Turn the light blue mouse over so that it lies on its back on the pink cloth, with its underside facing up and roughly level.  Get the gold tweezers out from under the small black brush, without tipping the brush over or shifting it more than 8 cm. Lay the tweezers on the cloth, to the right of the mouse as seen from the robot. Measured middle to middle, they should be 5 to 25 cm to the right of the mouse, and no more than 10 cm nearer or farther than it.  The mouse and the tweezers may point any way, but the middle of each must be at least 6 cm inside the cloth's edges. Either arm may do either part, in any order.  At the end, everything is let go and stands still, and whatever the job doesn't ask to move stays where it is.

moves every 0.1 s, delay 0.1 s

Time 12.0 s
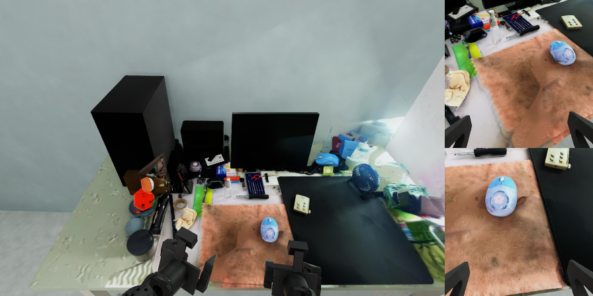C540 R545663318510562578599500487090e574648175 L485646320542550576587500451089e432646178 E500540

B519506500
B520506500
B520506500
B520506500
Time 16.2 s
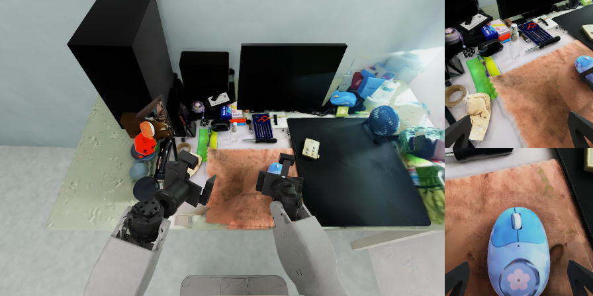C558 R548675327514573566598501478090e564647185 L486641318544550575586500449089e430640177 E500559

R501504505
R500502503
hold
hold
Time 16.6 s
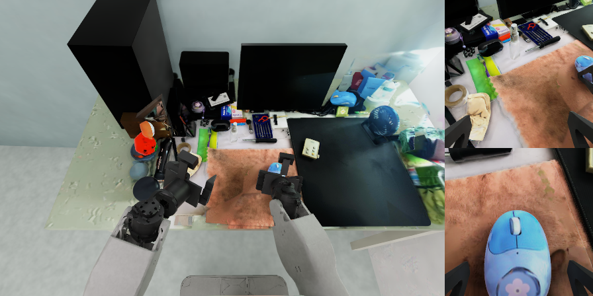C558 R548676327514573567598501478090e564648186 L486641318544550575586500449089e430640177 E500559

hold
R500500501500500500495
R500500501500500500495
R500499501500500500490
R500499500500500500490
R500500500500500500490
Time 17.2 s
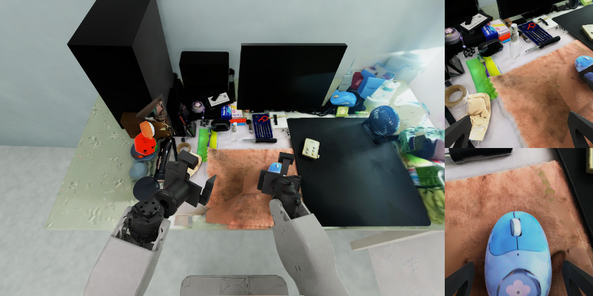C558 R548676328514573567598501478075e564648186 L486641318544550575586500449089e430640177 E500559

R500500500500500500490
R500500500500500500490
R500500500500500500490
R500500500500500500490
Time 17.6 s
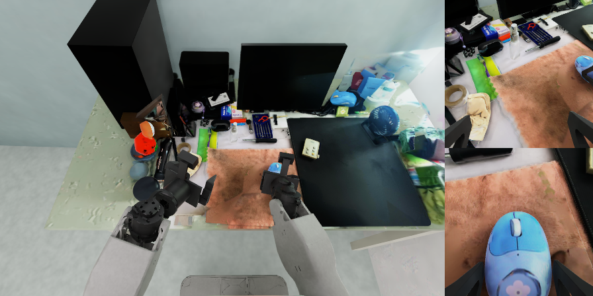C558 R548676328514573567598501478060e564648186 L486641318544550575586500449089e430640177 E500559

R500500500500500500490
R500500500500500500495
R500500500500500500495
R500500500500500500495
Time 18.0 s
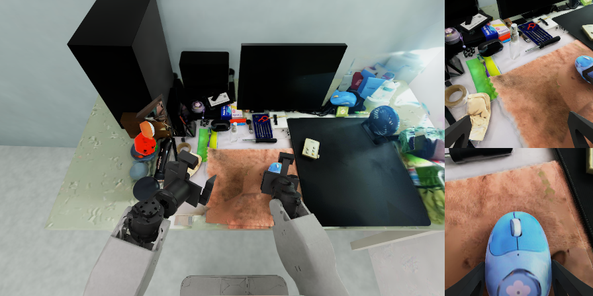C558 R548676328514573567598501478059e564648187 L486641318544550575586500449089e431641177 E500559

R500500500500500500505
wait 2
R500490500499500505500 L503500501497500496500
R499480500499500511500 L507501502494499491500
R495471500499501516500 L511499504491497486500
R491467499500502518500 L512500506490496485500
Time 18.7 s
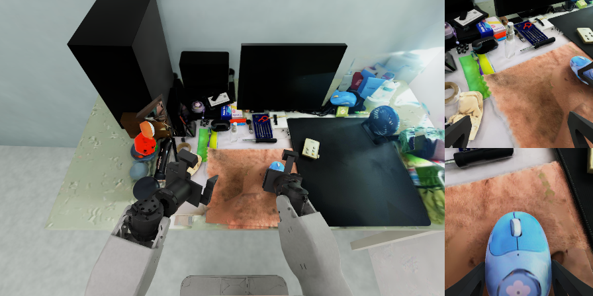C558 R549670328506575565597512477059e562648187 L488642318548551571586487451089e436642178 E500559

R489476499499502519500e491500502 L514499506490496484500
R491486498499501519500e502501502 L514499506490495484500
R499491500499501517500 L513500506490495484500e516505510
R502492500499502517500 L514500505490496484500e487502513
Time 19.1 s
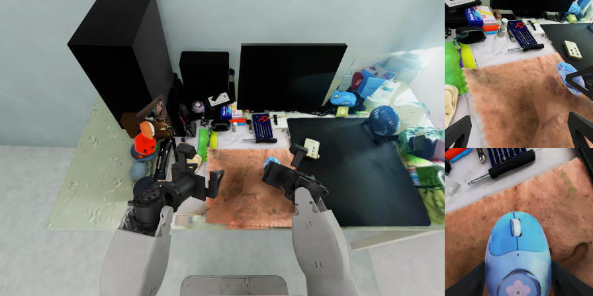C558 R545663328486575564589538475059e557648188 L494642320554550568584460462089e448645180 E500559

R492489499499502519500e498500501 L511502504490498485500
R485488499499501520500e503501501 L507503506490497487500
R493489500499501517500 L512501506489496485500e499503511
R499490500499502516500 L515499504490497484500e503503510
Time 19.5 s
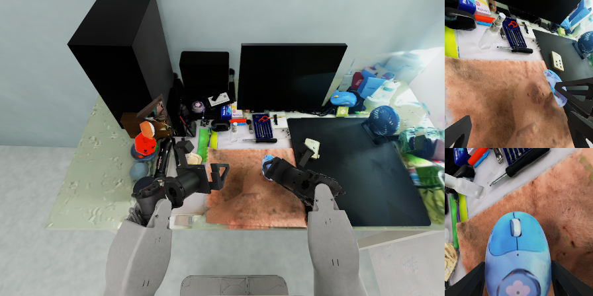C558 R542660328468570564575560473059e556647188 L499642321562548562574438474089e447646184 E500559

R492489499499501518500e500500500 L512500505490496486500
R486487499499501520500e508501499 L511502506490496486500
R494490500499501517500 L515499506490496483500e520503506
R499493500498502516500 L514500506490496484500e517502505
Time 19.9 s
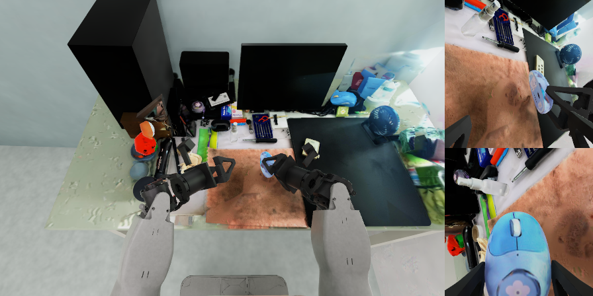C558 R539654328452560564557577471059e555647189 L505642322569542559559420488089e454647186 E500559

R493490499498502519500e508500498 L511502506490496486500
R488489499499501519500e517501496 L511502506490496486500
R495492499499501517500 L515498505490496483500e514501504
R500495499498502517500 L515498505489496483500e501501504
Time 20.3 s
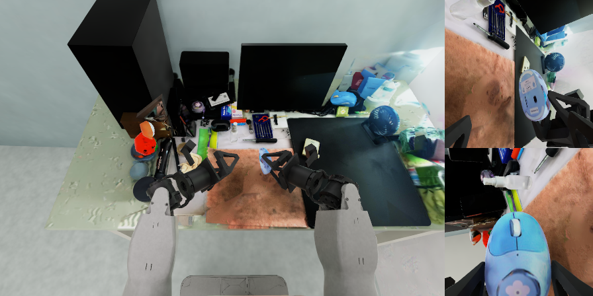C558 R536649328439546564534589469059e557648188 L510642324574534557539408504089e462648188 E500559

R492492498498502519500e516500494 L509503505489496486500
R488490498498501519500e525501493 L507504507490495487500
R495494497498500516500 L513500505491496486500e497501503
R502496500498502513500 L513499503492497487500e482502504
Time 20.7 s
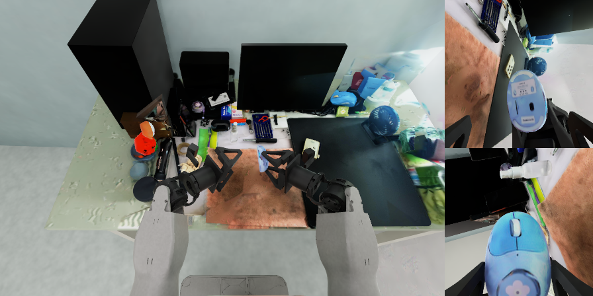C558 R533645328429530564509594467059e562648187 L515642326578527557518404520089e464648189 E500559

R496496499499501512500e523499495 L504504502493499492500
R494496498500500507500e535499495 L499505505494497494500
R500502497e538499497 L507501504494497491500e486501504
R507504499 L511498503494498490500e482501504
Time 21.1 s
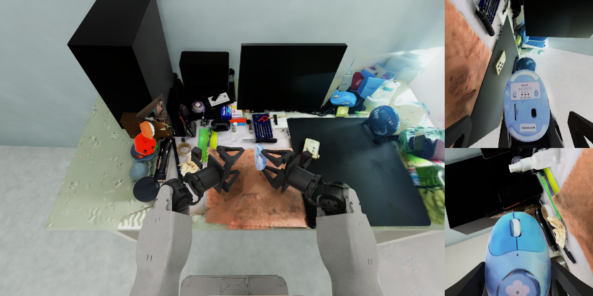C558 R532645328428524565500594466059e568648186 L519643327580521557503405531089e460648190 E500559

R503501500 L504503501495500495500
R498499499 L495504504498498499500
R498499499e507499499
Re507499499 Le497500501
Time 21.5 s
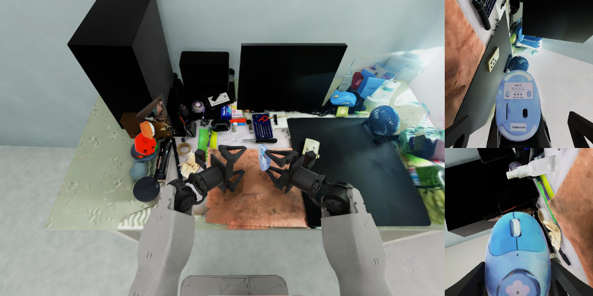C558 R532644328428523565499594466059e572647186 L518643327579521557501406533089e458648190 E500559

Le495500501
R502501500
hold
hold
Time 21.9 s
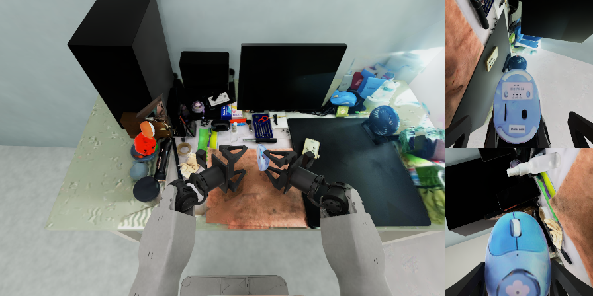C558 R532645328428523565499594466059e573647185 L518644327579521557500406534089e458648191 E500559

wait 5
L511504507499501500495
L520507513499501500495
L522506515500500500494
L518502513500499499494e503502515
L515502509e498502512
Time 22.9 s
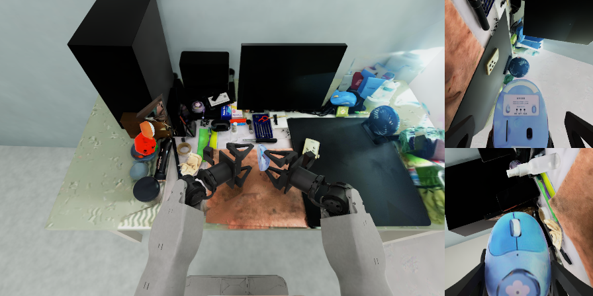C558 R532645328428523565499594466059e573647185 L526646332579521557499406535080e460649196 E500559

L510503507
L505503508
L506503506
L507502504
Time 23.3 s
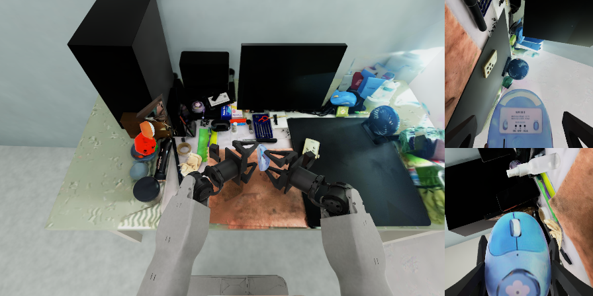C558 R532645328428523565499594466059e573647185 L528648335579521557500406535079e460650199 E500559

L508501504
L508500504e497501508
L507500505e495501508
L504500502
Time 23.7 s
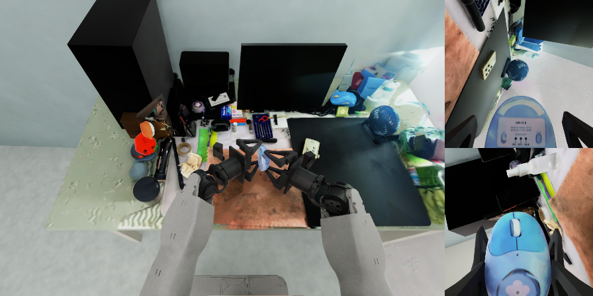C558 R532645328428523565499594466059e573647185 L533647336580521557500406535079e461650201 E500559

L499502502
L499501500500500501495
L499501500500500501495
L499500500500500500490
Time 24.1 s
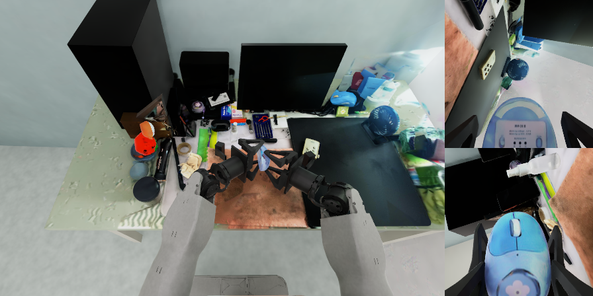C558 R532645328428523565499594466059e573647185 L532648336580521557500406535074e460650202 E500559

L500500500500500500490
L500500500500500500490
L500500500500500500490
L500500500500500500490
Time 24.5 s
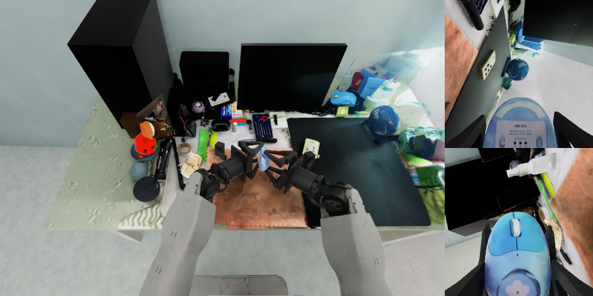C558 R532644328428523565499594466059e573647185 L532648336580521557500406535058e460650202 E500559

L500499500500500500490
L500499500500500500495
L500500500500500500495
L500500500500500500495
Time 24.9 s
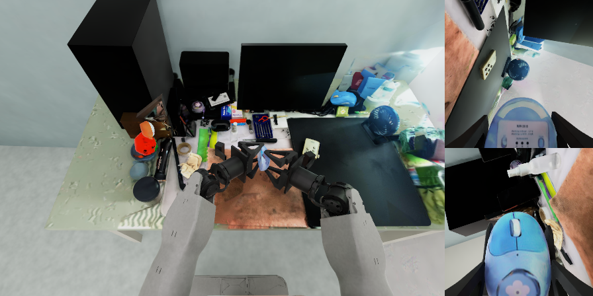C558 R532644328428523565499594466059e573647185 L532648336580521557500406535058e460650202 E500559

L500500500500500500505
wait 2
R500500500500500500523
R500500500500500500523
R501500500500500500514
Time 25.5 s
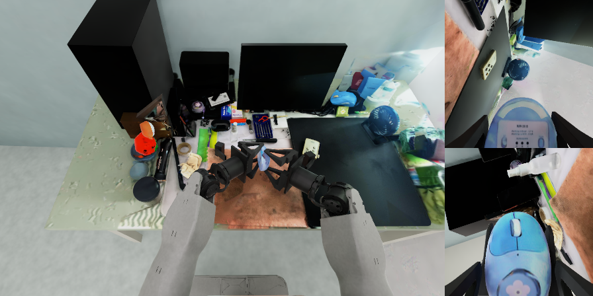C558 R532644328428523565499594466080e574647185 L532648336580521557500406535058e460650202 E500559

Re511499500
R510496491e519496491
R521494482
R530496482500500498500 Le494500502
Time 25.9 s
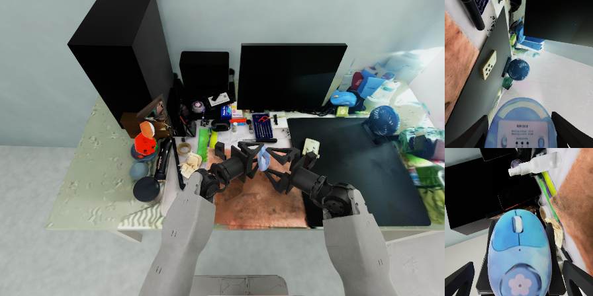C558 R536642325428522565498594466081e579646183 L532648336580521557500406535058e459650202 E500559

R531500486500500497500 Le494500502
R520501495503499491495 L498501500503502505500
R509501502506498486495e530495504 L497502500505504509500
R502501508507497486490e532496511 L496504499507506513500
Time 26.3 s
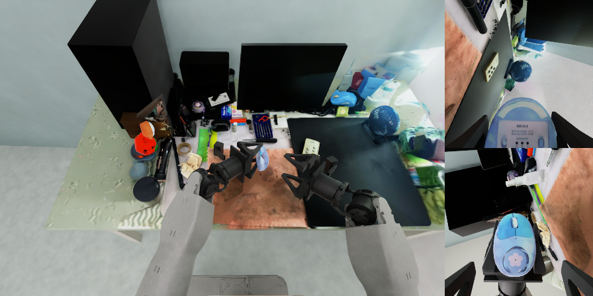C558 R545644322430530565512595470074e588644181 L531650336579526555509405531058e455650204 E500559

R506501512507497485493 L493503499508507515500
R511502517508499485491 L493503499509507516500
R507502518508498486495 L493503499509507515500
R504505517507498486492e530495521 L493503499509507515500
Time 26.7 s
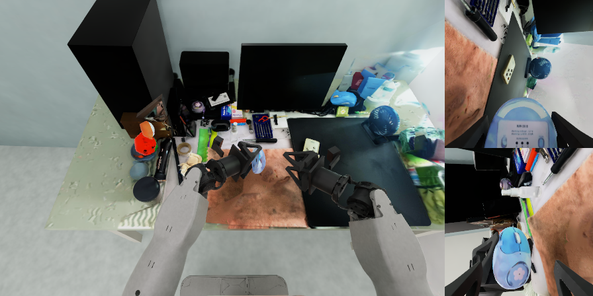C558 R548645328436536567531593479063e597643185 L529652336578536552530407519058e448649208 E500559

R505505518507498485495e534493522 L493503499509507515500
R510505519507498483492 L493502499509506515500
R511504520507498484495 L493502499509506515500
R508502520507498486492 L494503499508507515500e468492518
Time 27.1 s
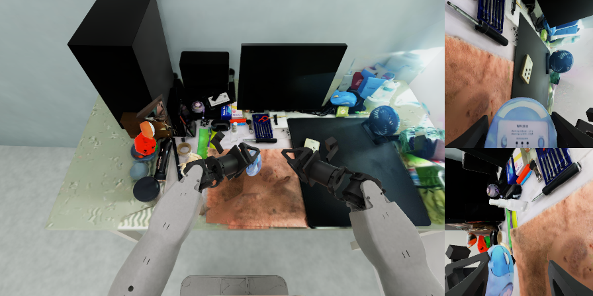C558 R551648334443544569552585488052e606642192 L526654335574546550550414505058e438648213 E500559

R505504518507498486494 L493503499508507516500e465491521
R507504518507499486491e520494519 L490502501509507516500
R508503519507499486495e520493520 L488502503510506516500
R509503519507498485492 L491503500509506516500
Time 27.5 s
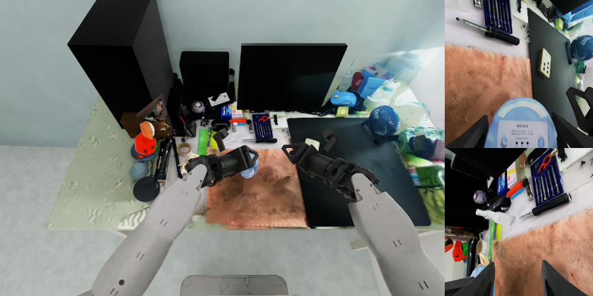C558 R553650340450549572568573497040e611640199 L523656336567556549568428489058e428645220 E500559

R509503520507498485495 L495503497508507515500e472488520
R507503519507498485492 L495502499509507515500e470486522
R507504519508498486495 L490502503510507516500
R508503519508498486491 L487502506510506516500
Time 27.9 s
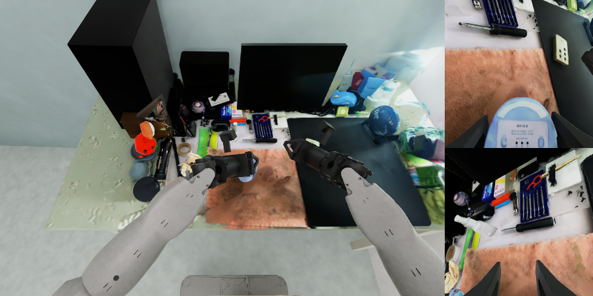C558 R556652347459552575582556506029e617638206 L522658334559563550580446474058e419641226 E500559

R508504518507499485494 L493502501509506515500
R508503519507499485492 L497503498508507515500e479485522
R507502519507498486495 L496502499508507515500e478483525
R509503519507498486492 L491500504510506516500
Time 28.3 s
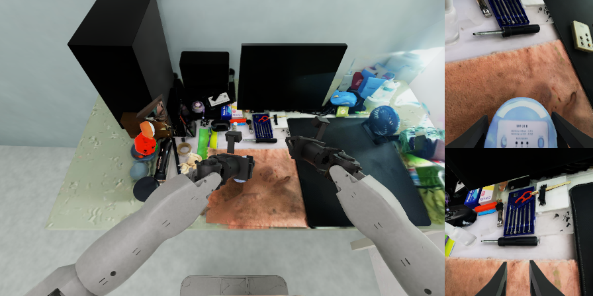C558 R558655354469553579592537512017e621636212 L522661332551570550585467460058e413637233 E500559

R509503520507498485495 L487499509511505517500
R508503518506499486494 L494509501507505512500e485486518
R506501516506499489500e501498513 L497515498504504507500e485487514
R505500513505499491500 L492515502504502506500
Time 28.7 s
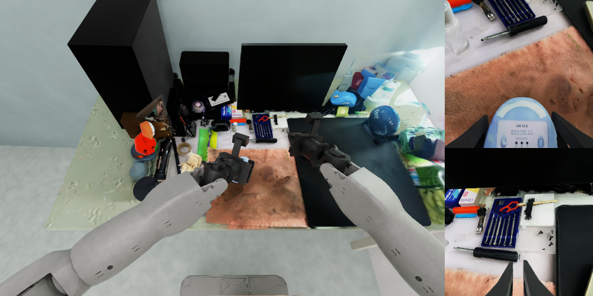C558 R562657360478551583597516516006e623634218 L520664332543572554586486450058e408632240 E500559

R502501507502499496500 L488509507503500505500
R500501505502499497495 L496507503502501503500
R502501506503499495495 L500508500502501503500e494493509
R503501507502500495500 L501509499502501503500e494492510
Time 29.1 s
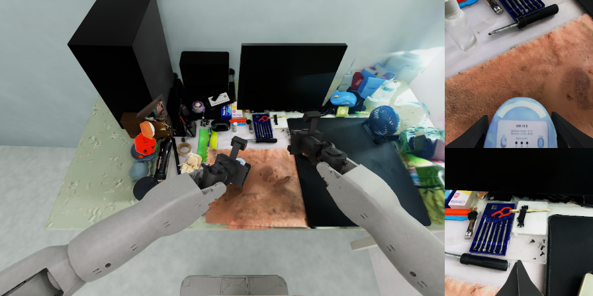C558 R562658363481550585598508518000e623634220 L518668333539573557586494449058e405630242 E500559

R502500506502500496500 L498507502502501503500
R502500506502499496500 L494505506503500503500
R502501505502499496505 L496507503502501503500
R503501506502500496500 L499509499501501503500
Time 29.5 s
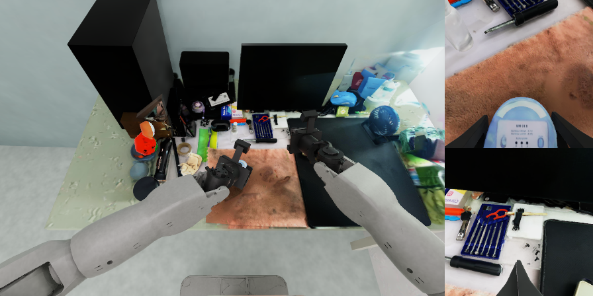C558 R563658364483549585598503518000e624633222 L517670334537572558585498448058e405629244 E500559

R501499504 L499506499
R500499502 Le497496505
Le496495505
L499499502
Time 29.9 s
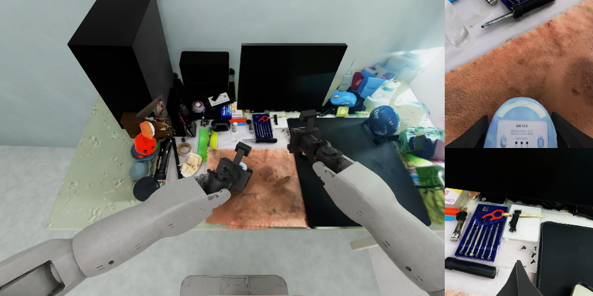C558 R563658365484549586598501518000e624633223 L518672333536573558585499447058e405628245 E500559

L497499503
L498499502
hold
hold
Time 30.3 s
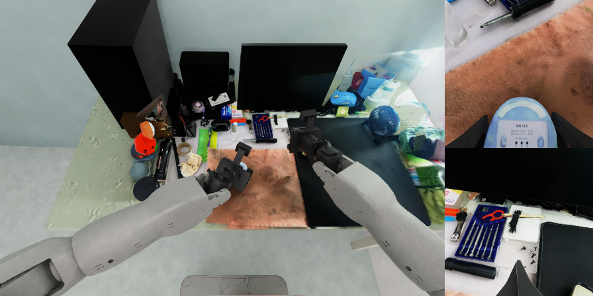C558 R563658365484548586598501518000e624633223 L517672334536573558585500448058e405628246 E500559

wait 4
L500502500
L500503500
L500504500
L500505499
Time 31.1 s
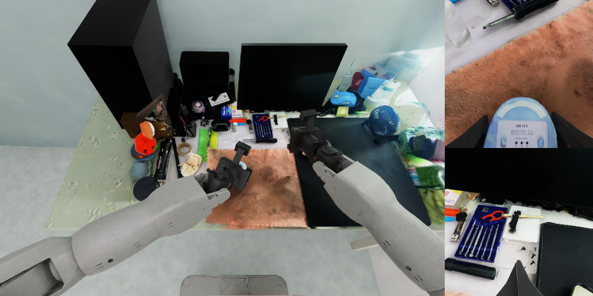C558 R564658365484548586598501518000e624633223 L516672334536573559586500448058e404628246 E500559

L501505499
L501505499e497496504
L501505499e497496505
L499503501
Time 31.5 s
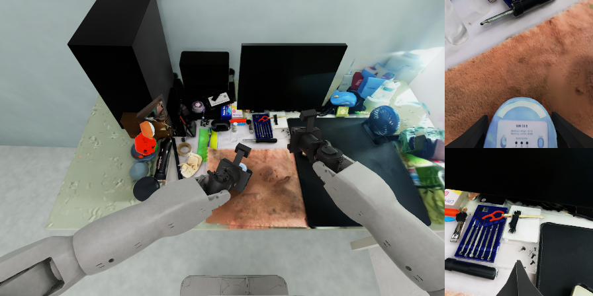C558 R564658365484548586598501518000e624633223 L517675333536573558585500448058e404627247 E500559

L498502503
L499504501
L500505500
L500506499
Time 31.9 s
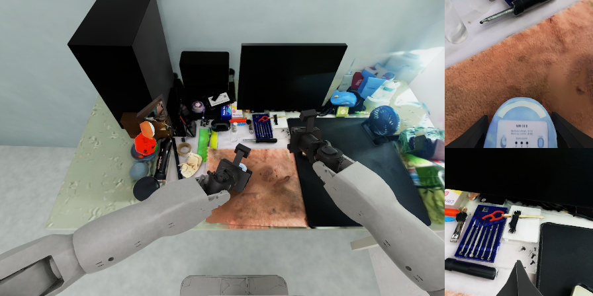C558 R564658365484548586598501518000e624633223 L517675334536572559585500448058e404627247 E500559

L499507499
L499508498
L500500500500500500500
hold
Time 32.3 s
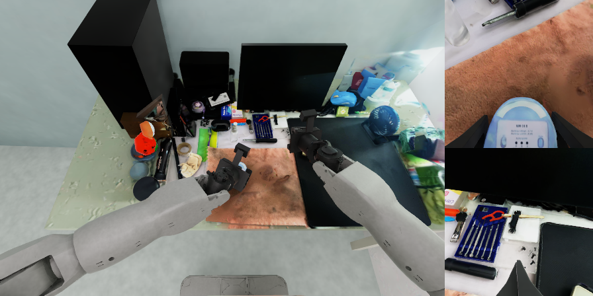C558 R564658365484548586598501518000e624633223 L517675335536571560586500448058e404627247 E500559

hold
hold
R500504510 L501501499500500500521
R501509519 L501501499500500500521
R502512529 L500501499500500500514
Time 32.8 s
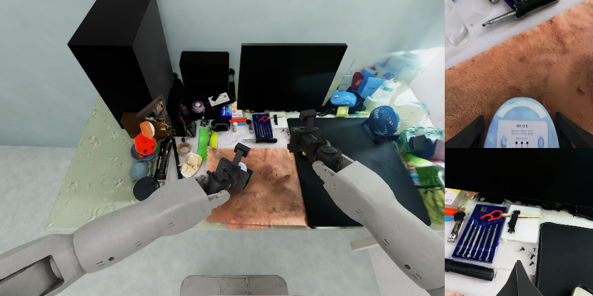C558 R565661368484549586598500518000e623633226 L517675335536571560586500448077e404627247 E500559

R499512532
R499513533 L500487497
R499513534500499501500 L500474495
R500511531 L502465494501500498495
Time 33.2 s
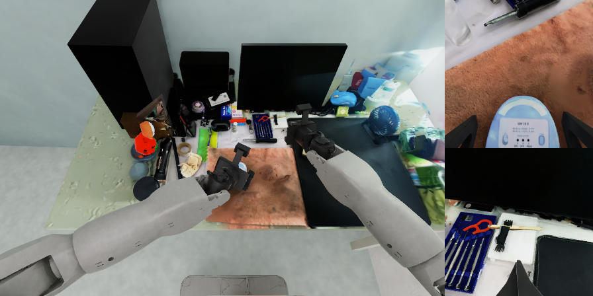C558 R565667380483549586598501519000e618634234 L517671334536572560586500448078e403626247 E500559

R500508526 L500469496503498498495
R499506520e485503514 L500476496502498499493
R497505513e488503509 L501485494501499499500
R496504505 L501487496502498498490
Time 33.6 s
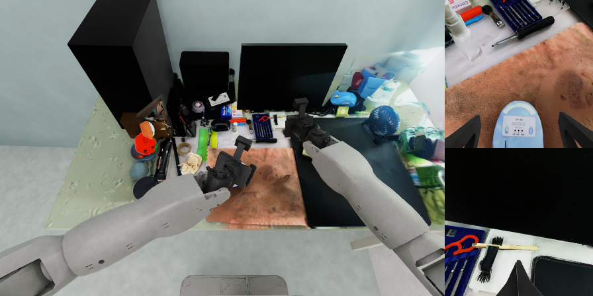C558 R565670389483549586598500519000e615634241 L517660333536569563587500450070e402626247 E500559

R498501501 L500488498503497498490
L500489499503497498490
L501491499503498498490
L501492499503498498490
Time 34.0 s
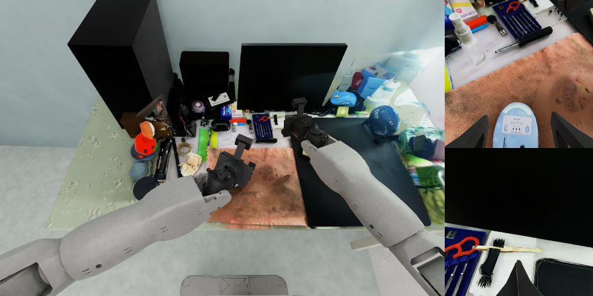C558 R565670389483549586598501519000e613634241 L517655333535565568589501454051e403627245 E500559

L500492499502498498492e504507490
L500492499502498498500e506508488
L502494497502498498500
L505498494
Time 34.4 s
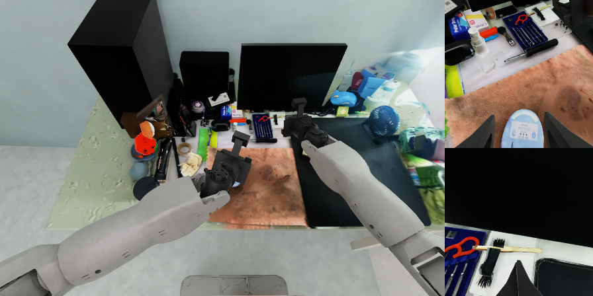C558 R565670389483549586598501519000e613634241 L516652334533562571590501457045e403628243 E500559

L503499497
hold
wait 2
R500501503
R500501505
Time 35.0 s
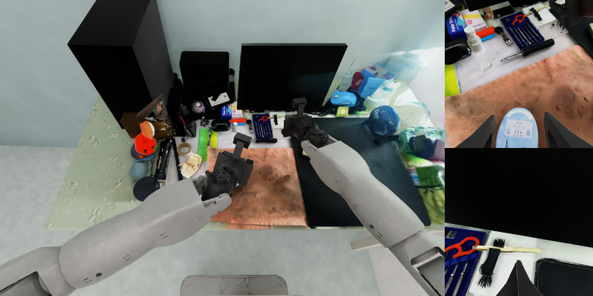C558 R565670389483549586598501519000e613634242 L516652333534562571590500457045e403629242 E500559

R501502507
R498502507
R497503506
R498503506
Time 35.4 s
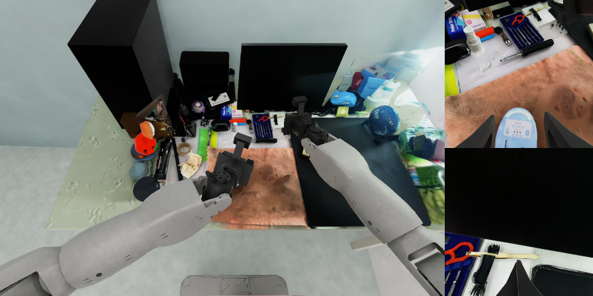C558 R565671392483549586598501519000e612634244 L516652333534562571590500457045e404629242 E500559

R499503507
R499503506
R498502506
R498503506
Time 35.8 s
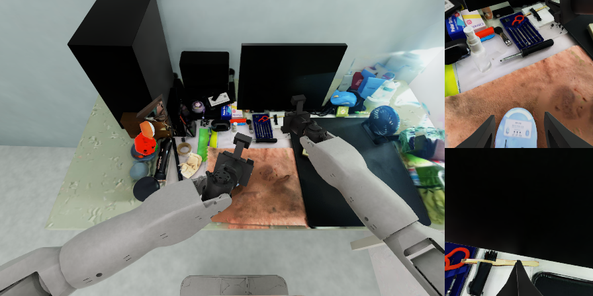C558 R565672394483549586598501519000e611634246 L516652333534562571590500457045e404629242 E500559

R499503505
R499503506
R498503506
R498503505
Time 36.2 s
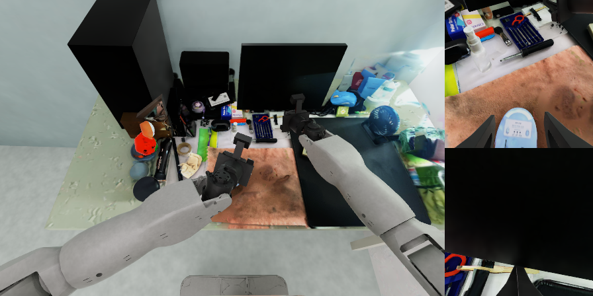C558 R566673397483549586598501519000e610633248 L516652333534562571590500457045e404629242 E500559

R497502504
R498503505
R498504505
R498505504
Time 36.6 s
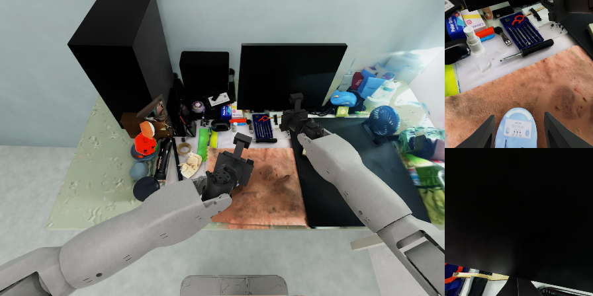C558 R565674398483549586598501519000e608633249 L516652333534562571590500457045e404629242 E500559

R498505502
R499505501
R499505500
R499505500
